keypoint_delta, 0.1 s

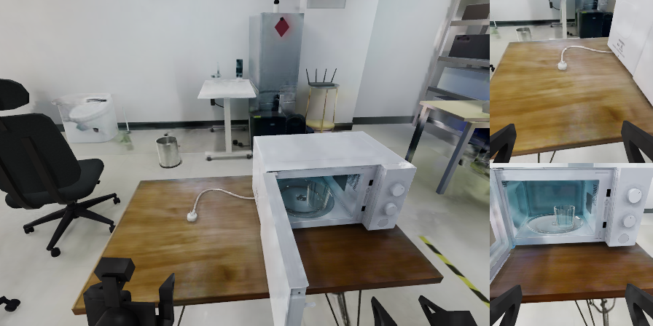R 291 455 273, -2 6 100, 100 1 2, 89. L -182 404 288, 4 26 96, 100 0 -4, 89. Base. Camera 615, 0 48 88, 100 0 0

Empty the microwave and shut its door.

R500500500500500500500500500 L500500500495500500504500500 B507492506
